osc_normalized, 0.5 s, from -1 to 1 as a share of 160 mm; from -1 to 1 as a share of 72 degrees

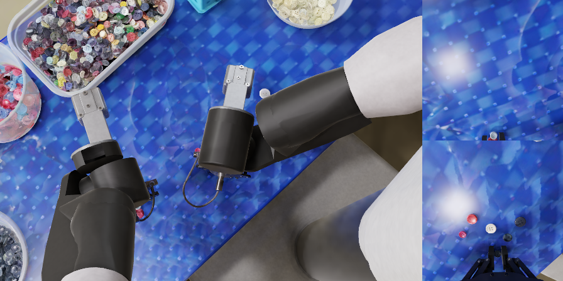R 236 61 12, 0 0 -100, -86 -50 0, 10. L 309 203 27, 1 2 -100, -42 -91 -2, 18. Camera 140 196 953, 15 -17 -97, -73 -68 0

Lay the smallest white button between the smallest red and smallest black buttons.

[-0.005, 0.000, 0.043, 0.001, 0.001, 0.000, 0.58, -0.006, 0.004, -0.076, 0.000, 0.000, 0.000, 0.52]
